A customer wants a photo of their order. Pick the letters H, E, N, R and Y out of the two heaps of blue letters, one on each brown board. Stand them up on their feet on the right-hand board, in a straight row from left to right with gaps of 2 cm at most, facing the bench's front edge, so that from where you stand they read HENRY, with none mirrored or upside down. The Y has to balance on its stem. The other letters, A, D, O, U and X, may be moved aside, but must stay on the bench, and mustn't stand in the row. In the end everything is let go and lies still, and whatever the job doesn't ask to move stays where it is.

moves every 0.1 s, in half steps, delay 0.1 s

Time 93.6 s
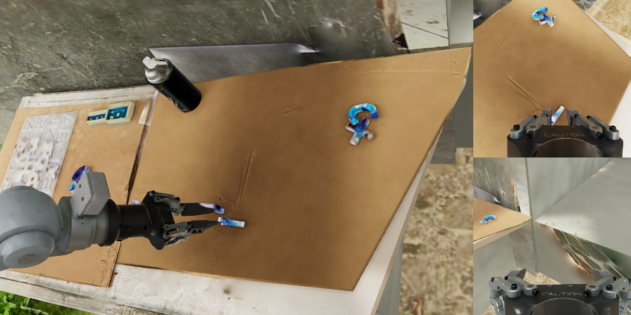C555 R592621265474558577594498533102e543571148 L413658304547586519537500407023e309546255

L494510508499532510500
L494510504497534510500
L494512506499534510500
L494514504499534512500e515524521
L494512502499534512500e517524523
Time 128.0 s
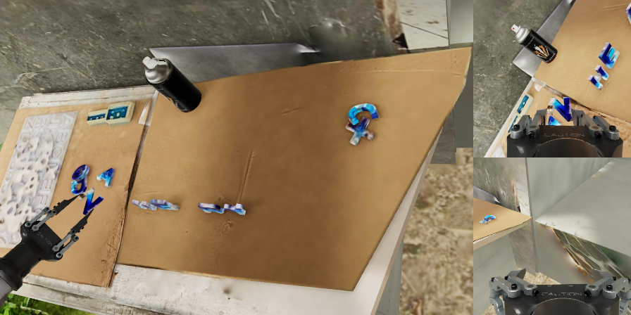C555 R592621265474558577594498533102e543571148 L343653321530554578535570438038e310549198

L540490497504528524490
L542490497504528524490
L542490495504528524490
L542490495504528526490
L542492495502528526490
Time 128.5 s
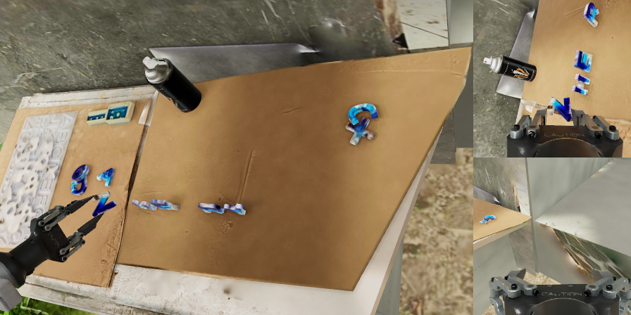C555 R592621265474558577594498533102e543571148 L351653318535560572500576435038e308544202

L544492497502528524490
L544492497504530524490
L543494493504530524490
L543494493502528524490
L544494495502528526490e489476539
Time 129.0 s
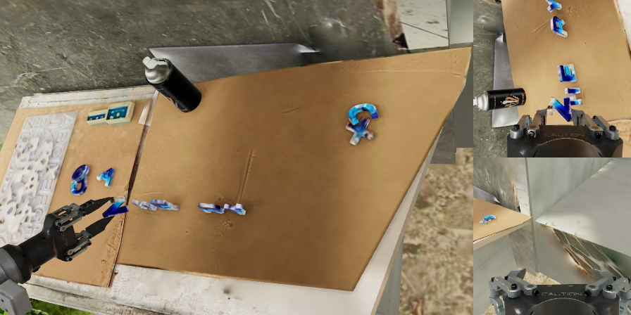C555 R592621265474558577594498533102e543571148 L360653316536568564466573441038e306539209

L544494495504528524490e491478544
L547494493504530524490
L543496491502528526490
L544494495502528524490
L547496493504530524490
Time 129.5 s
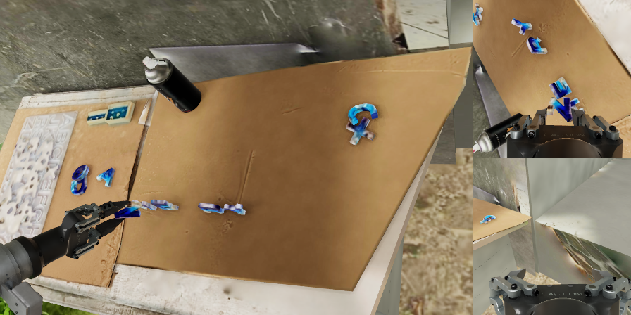C555 R592621265474558577594498533102e543571148 L368653313533575557436562455038e304535218

L545498493504528524490
L545500491502528524490
L545500491502530524490
L545500491502528524490
L543502493502528524490
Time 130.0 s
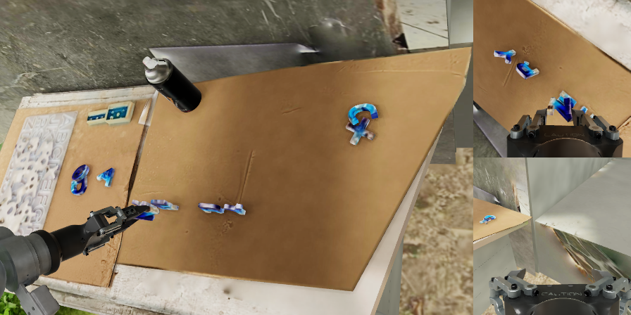C555 R592621265474558577594498533102e543571148 L377655311527582551414544476038e304533231

L543506489502530524490
L539514488502530526490
L537518488502528526490
L526510494501518514490
L520512495499516510490
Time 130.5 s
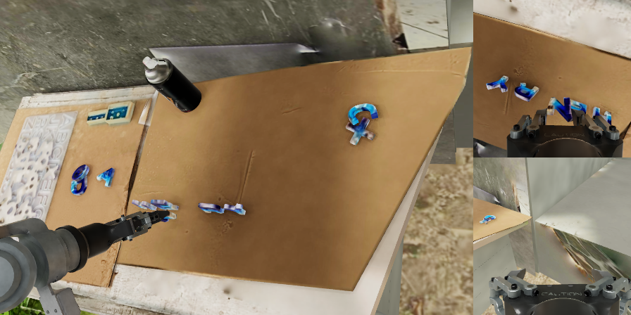C555 R592621265474558577594498533102e543571148 L385658310519586548403523498039e307533252

L516516499501518516490
L518514501501518516490
L514508499501510508490e509512523
L508508503501508508490e505514512
L506506506501510508490
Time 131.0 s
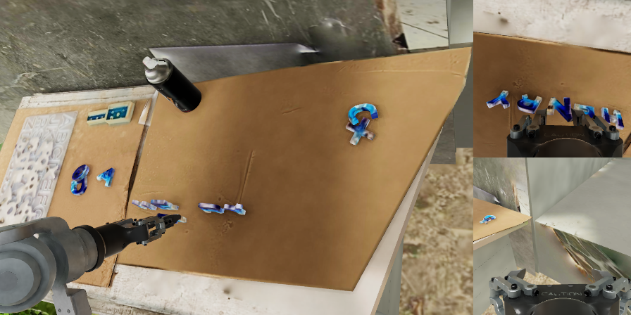C555 R592621265474558577594498533102e543571148 L388661309515587546401512510038e311534263

L511506511501512508490
L508510506501510510490
L509508509501512510490
L508504506501510508490
L504500504
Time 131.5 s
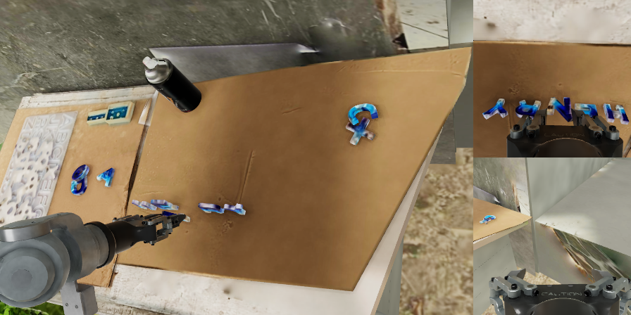C555 R592621265474558577594498533102e543571148 L389664311512588546402504518038e313536269

L504500500
L504500500
L504498500
L504498500
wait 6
L503504510
L507508518498500498490
L505508520
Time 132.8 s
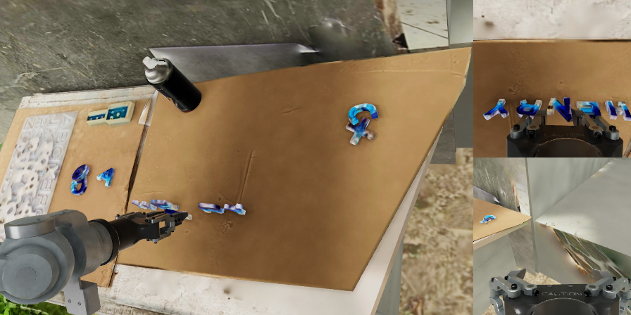C555 R592621265474558577594498533102e543571148 L390664312512588546402503520038e315536271

L501506518
L503506514
L503506512
L499506508
L498510502
